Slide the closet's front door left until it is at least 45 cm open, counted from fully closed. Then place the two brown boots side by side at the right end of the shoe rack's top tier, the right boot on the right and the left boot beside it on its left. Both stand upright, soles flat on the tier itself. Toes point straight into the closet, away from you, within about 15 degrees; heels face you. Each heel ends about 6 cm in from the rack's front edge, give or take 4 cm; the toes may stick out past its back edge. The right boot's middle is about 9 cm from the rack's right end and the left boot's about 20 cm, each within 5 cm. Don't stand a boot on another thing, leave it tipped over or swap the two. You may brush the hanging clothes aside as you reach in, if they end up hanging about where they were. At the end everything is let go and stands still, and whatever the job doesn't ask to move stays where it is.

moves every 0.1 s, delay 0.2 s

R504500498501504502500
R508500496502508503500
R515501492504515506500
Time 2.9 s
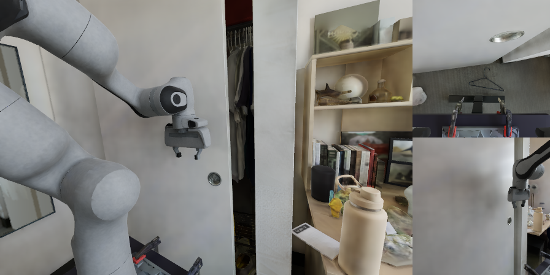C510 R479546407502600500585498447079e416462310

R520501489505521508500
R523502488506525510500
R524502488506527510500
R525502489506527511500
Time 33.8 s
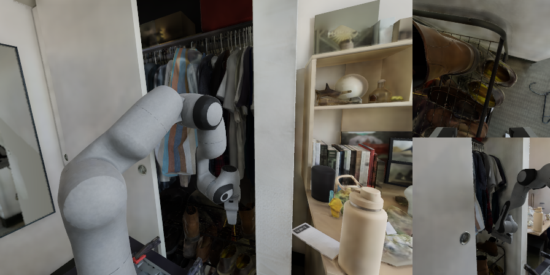C510 R523639448505597524485524404039e486499387

R452492501496493500519
R453493507496494500512
R455494512496495500500
R458494516496497500500
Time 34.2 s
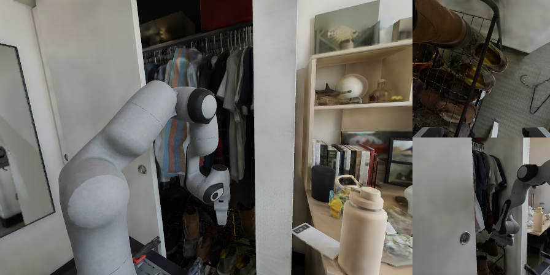C510 R510638446501598521492521402059e482495388

R461495518496499500500
R461496519496499500500
R460496520496499500500
R460497519495500501500
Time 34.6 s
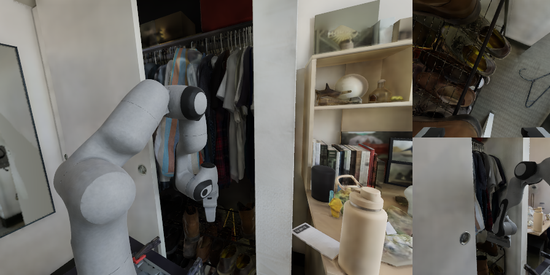C510 R496637451500598518499518402057e474493393

R461497520495500501500
R464496519495500501500
R469496518496500501500
R475497516496501501500
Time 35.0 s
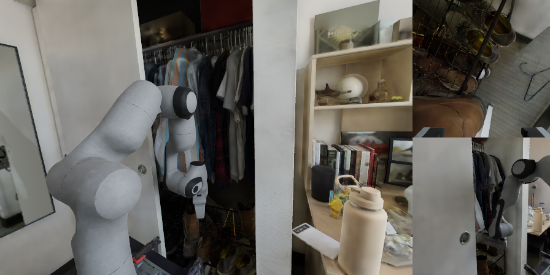C510 R481636457499599515504515401057e464492398

R485498513497502501500
R490499512497502501500
R492499512497502501500
R492499512497502501500
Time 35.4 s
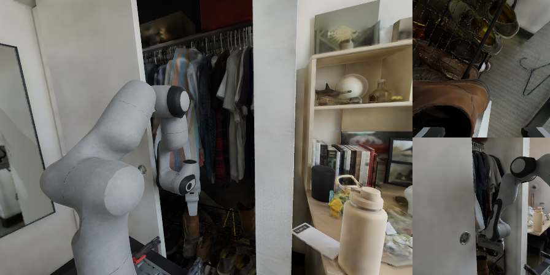C510 R474636459498599513506513401057e458491400

R492499512498503500500
R492499512498503500500
R492499511498503501500
R492499511498503501500
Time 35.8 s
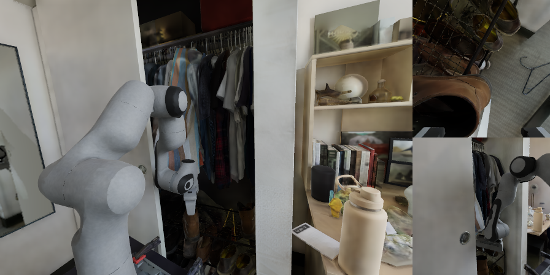C510 R471636461498599512508512401057e456491401

R493499511498503501500
R496499510498503501500
R498499509498503501500
R500499508498503501500
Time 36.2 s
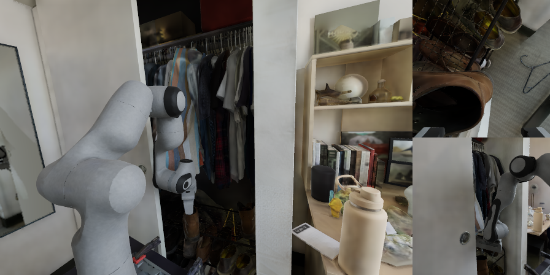C510 R468636462498599512508512401057e455491402

R501499507498503500500
R501500507498503500500
R501500507498503500500
R500499507499503501500
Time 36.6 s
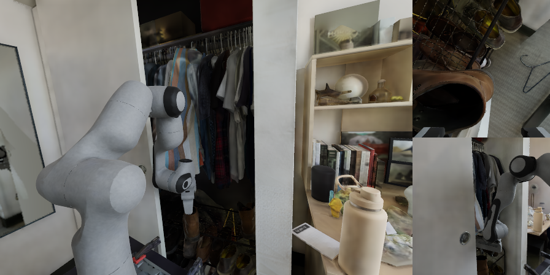C510 R468636462498599512508512401057e454491402

R500500505
R500501502
hold
R500502499
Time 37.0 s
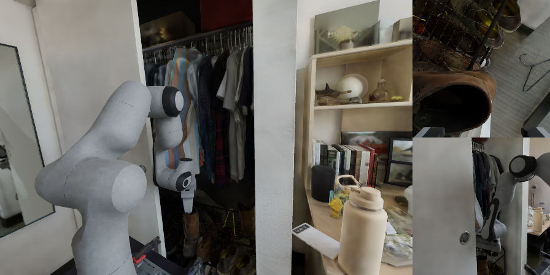C510 R468635464497599511506511401057e453491402

R500502499
R500502499
R500502499
R500502499
R500502499
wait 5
